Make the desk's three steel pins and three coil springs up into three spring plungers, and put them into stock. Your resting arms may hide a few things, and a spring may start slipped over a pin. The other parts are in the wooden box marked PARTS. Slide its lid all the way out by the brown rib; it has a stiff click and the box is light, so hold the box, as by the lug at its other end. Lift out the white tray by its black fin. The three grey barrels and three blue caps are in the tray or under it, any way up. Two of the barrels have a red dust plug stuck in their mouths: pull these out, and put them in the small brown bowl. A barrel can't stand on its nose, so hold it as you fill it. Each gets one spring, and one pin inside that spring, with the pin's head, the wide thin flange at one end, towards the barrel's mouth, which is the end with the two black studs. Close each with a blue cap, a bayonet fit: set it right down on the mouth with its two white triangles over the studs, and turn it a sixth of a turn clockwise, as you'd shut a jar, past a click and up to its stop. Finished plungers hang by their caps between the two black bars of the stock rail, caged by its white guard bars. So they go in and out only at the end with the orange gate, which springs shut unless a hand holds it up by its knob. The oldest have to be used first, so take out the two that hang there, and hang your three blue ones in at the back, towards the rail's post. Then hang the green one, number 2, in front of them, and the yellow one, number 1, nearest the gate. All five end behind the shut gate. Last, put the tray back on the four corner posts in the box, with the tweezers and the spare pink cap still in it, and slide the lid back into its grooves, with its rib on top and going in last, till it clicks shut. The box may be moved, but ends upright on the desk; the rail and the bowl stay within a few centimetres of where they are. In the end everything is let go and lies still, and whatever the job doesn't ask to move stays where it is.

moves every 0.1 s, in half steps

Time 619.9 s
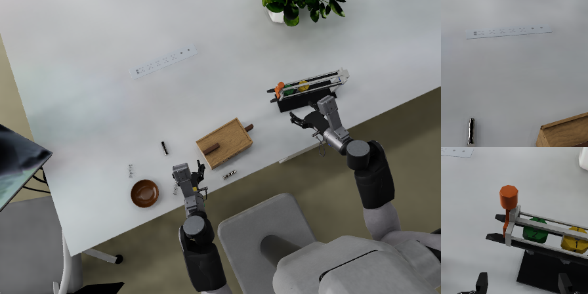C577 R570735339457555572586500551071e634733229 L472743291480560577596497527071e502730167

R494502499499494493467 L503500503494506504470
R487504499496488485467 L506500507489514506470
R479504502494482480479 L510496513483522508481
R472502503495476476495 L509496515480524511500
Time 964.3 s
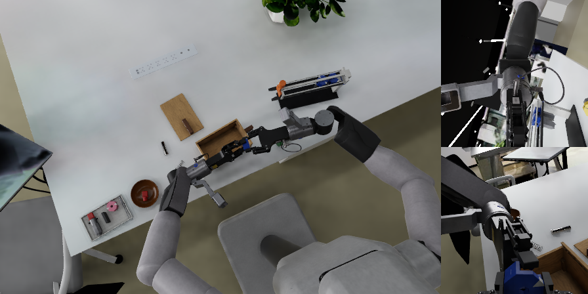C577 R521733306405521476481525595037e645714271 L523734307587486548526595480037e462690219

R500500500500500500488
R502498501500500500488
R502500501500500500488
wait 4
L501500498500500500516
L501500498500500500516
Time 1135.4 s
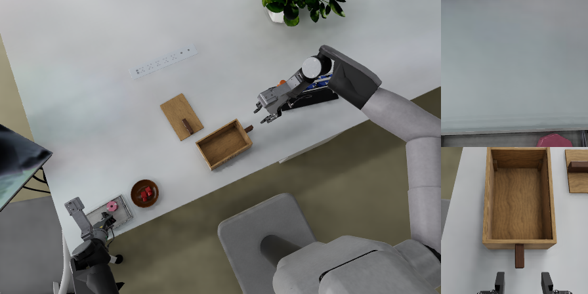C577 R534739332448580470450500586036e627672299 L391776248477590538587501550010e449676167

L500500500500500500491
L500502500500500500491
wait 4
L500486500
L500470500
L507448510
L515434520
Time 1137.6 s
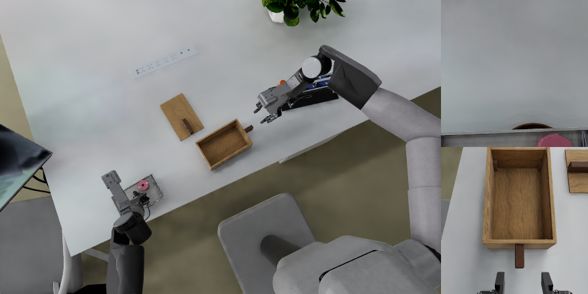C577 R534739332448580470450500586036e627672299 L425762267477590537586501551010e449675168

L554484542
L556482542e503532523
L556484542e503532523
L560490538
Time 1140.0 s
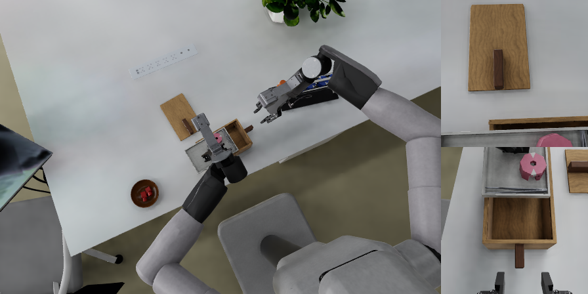C577 R534739332448580470450500586036e627672299 L493752308478590537586500551010e462691219

L543482537
L539488531
L536492527
L527490523e516474533
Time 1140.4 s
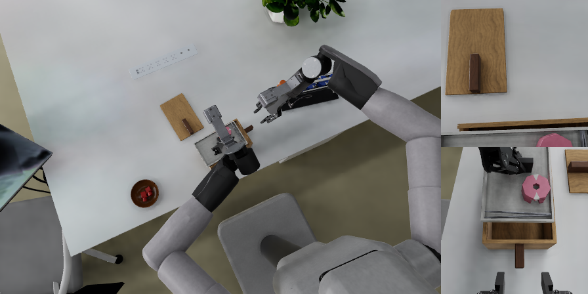C577 R534739332448580470450500586036e627672299 L501751313478590538586500550010e466688227

L519490517e510472526
L509498515
L504506511
L504510506
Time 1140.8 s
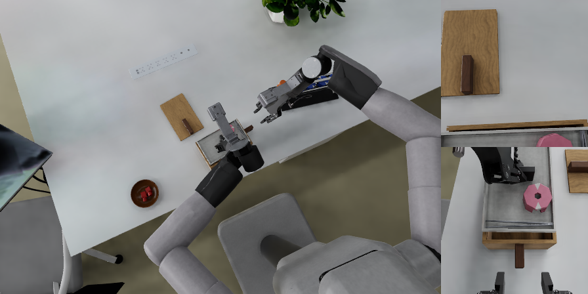C577 R534739332448580470450500586036e627672299 L503751315477590538586501550010e468685230

L505512504e502486510
L505514504e502484510
L499506508
L501502507
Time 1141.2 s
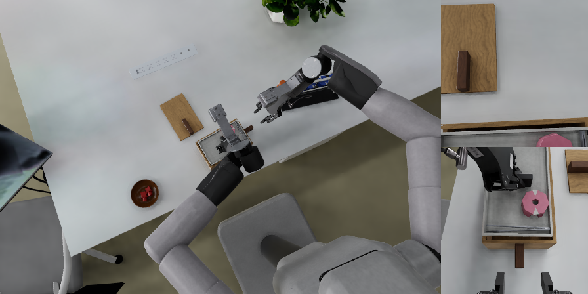C577 R534739332448580470450500586036e627672299 L504755315478590538586501550010e468684231

L502498505
L500498504
L498498504
L498496504
L500496504
L500496504
L498498504
L499498502
L501496503
L500496504
L498496504
L499496502
L499496502
L499496502
L498496504
L498496504
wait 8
L500504500
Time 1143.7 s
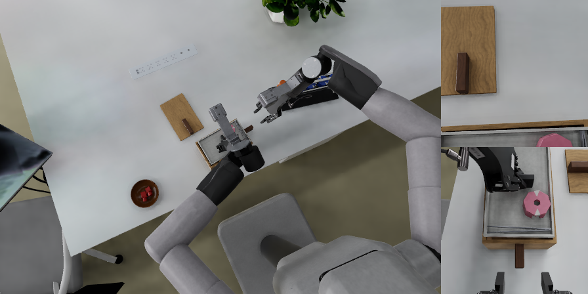C577 R534739332448580470450500586036e627672299 L504754316477590538586501550010e468684231

L500510500
L501516498
L500520496
L502516496
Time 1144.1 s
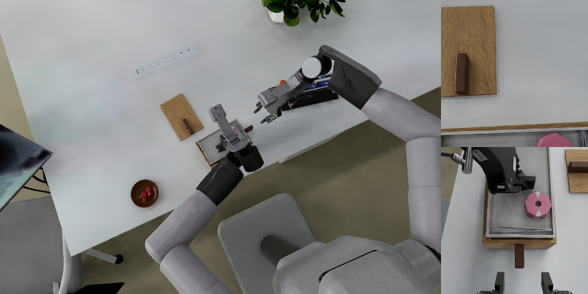C577 R534739332448580470450500586036e627672299 L503756316477589539587500550010e468684231

L502516496e500492504
L503518497e502492505
L501512498
L501512498
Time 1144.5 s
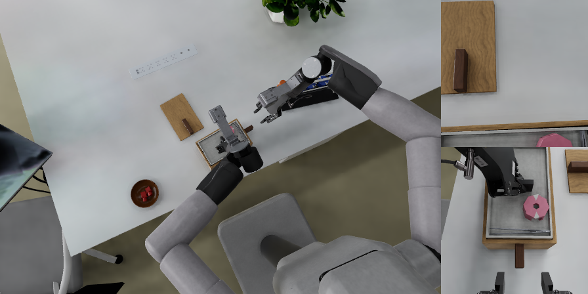C577 R534739332448580470450500586036e627672299 L503759316477590538587500550010e469683232

L501516498
L501516498
L503518497
L503518497
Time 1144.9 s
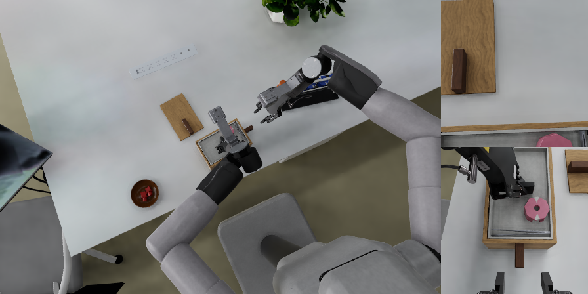C577 R534739332448580470450500586036e627672299 L503761317477589539587500550010e469684232

L502518495
L502516496
L503518497
L503516497
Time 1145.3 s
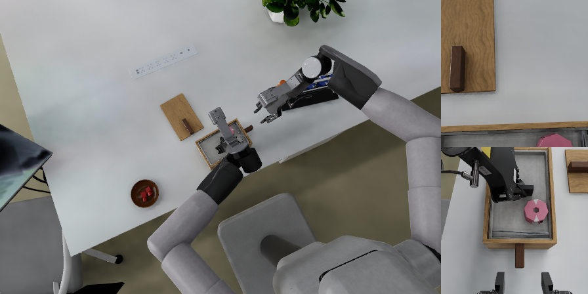C577 R534739332448580470450500586036e627672299 L503763317477589539586500550010e469685232

L504518495
L503518497
L502518495e503498503
L502518496
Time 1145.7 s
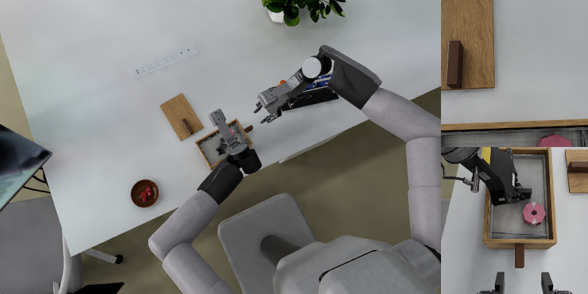C577 R534739332448580470450500586036e627672299 L503766316477590538586500550010e470686232

L501516498
L503512499
L503516497
L503518497
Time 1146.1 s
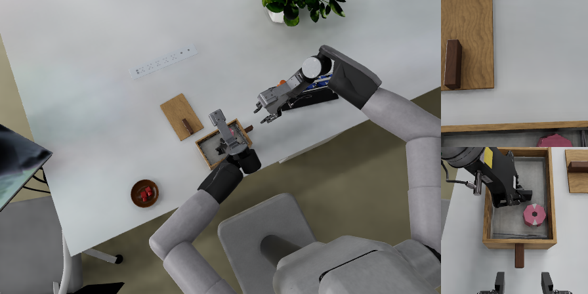C577 R534739332448580470450500586036e627672299 L503768317477589539587500550010e471686232

L502518495
L500500500500500500491
L500500500
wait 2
L501502498500500500515
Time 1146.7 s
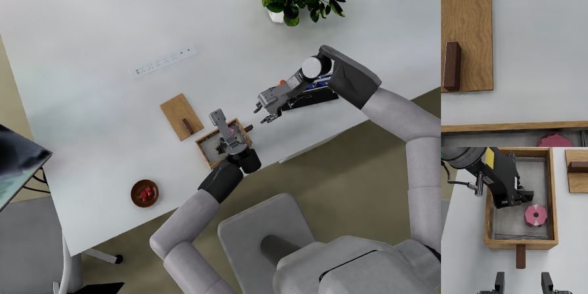C577 R534739332448580470450500586036e627672299 L503768317477589539587500550011e471686232

L501502498500500500515
L501502498500500500512
hold
hold
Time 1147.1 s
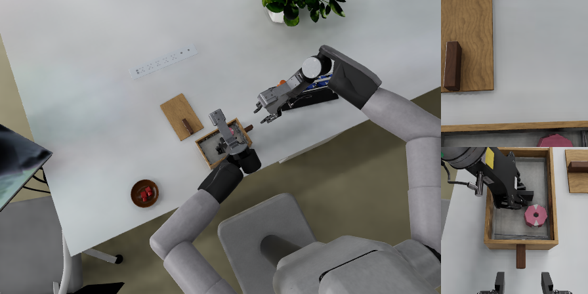C577 R534739332448580470450500586036e627672299 L503768317477589539586500550023e471686232

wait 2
L500488500
L500476500
L497460501
L497450501
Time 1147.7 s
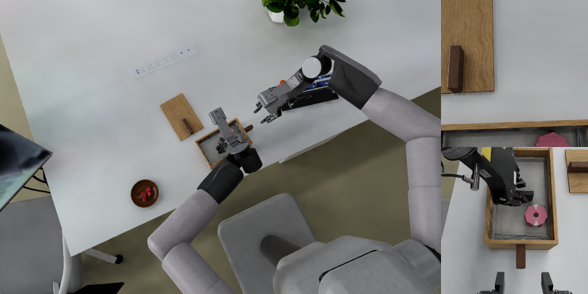C577 R534739332448580470450500586036e627672299 L503763317477589539587500550023e469684232

L477446503
L457446503504498502500
L436462502505496504517
L436480502505498502517
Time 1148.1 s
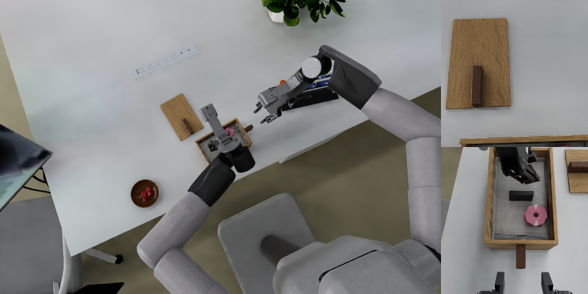C577 R534739332448580470450500586036e627672299 L494754317476588541586500551034e465679229

L440488502505498502510
L463492499
L472494499
L472494499502500501500
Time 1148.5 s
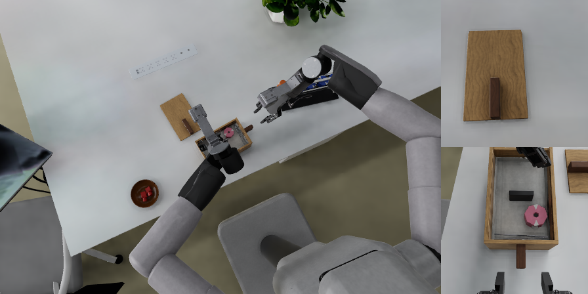C577 R534739332448580470450500586036e627672299 L488753318475587543586500551039e461678225

L468494499
L476496500
L480496500501500503500
L482496501
